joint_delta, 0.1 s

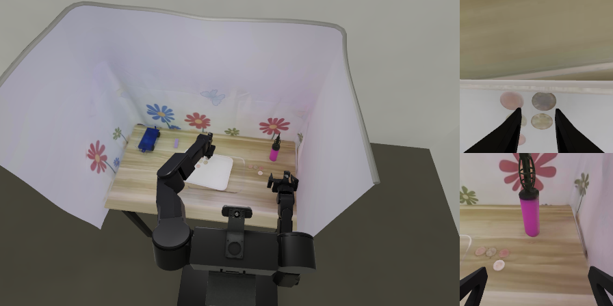R joints 2 5 -2 -113 -6 0 43, 443 -224 142, 93 2 -37, 1 -100 -2, 99. L joints 61 -15 -70 40 66 11 -75, 592 187 28, 1 0 -100, -20 -98 0, 33. Camera -174 17 1329, 52 2 -85, 8 -100 2

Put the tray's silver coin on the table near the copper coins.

L499508501486503491503499
